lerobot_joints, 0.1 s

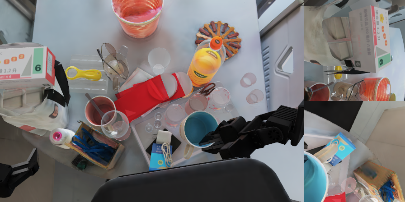R joints -35 -84 79 -145 -6 17 36, 190 -132 188, -4 60 -80, 92 34 21, 9. L joints 61 13 43 -158 29 46 -24, 250 337 258, 77 -20 -60, -25 -97 0, 107. Camera 159 20 898, 23 -3 -97, -14 -99 0
{"right_j1.pos": -35.2, "right_j2.pos": -84.2, "right_j3.pos": 79.2, "right_j4.pos": -144.6, "right_j5.pos": -5.7, "right_j6.pos": 17.1, "right_j7.pos": 35.5, "right_grip.pos": 8, "left_j1.pos": 60.6, "left_j2.pos": 13.1, "left_j3.pos": 42.7, "left_j4.pos": -157.7, "left_j5.pos": 28.6, "left_j6.pos": 46.0, "left_j7.pos": -24.2, "left_grip.pos": 100}

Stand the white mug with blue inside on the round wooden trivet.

{"right_j1.pos": -35.5, "right_j2.pos": -85.9, "right_j3.pos": 78.7, "right_j4.pos": -143.0, "right_j5.pos": -7.2, "right_j6.pos": 14.9, "right_j7.pos": 35.1, "right_grip.pos": 0, "left_j1.pos": 60.6, "left_j2.pos": 13.1, "left_j3.pos": 42.7, "left_j4.pos": -157.7, "left_j5.pos": 28.6, "left_j6.pos": 46.0, "left_j7.pos": -24.2, "left_grip.pos": 100}
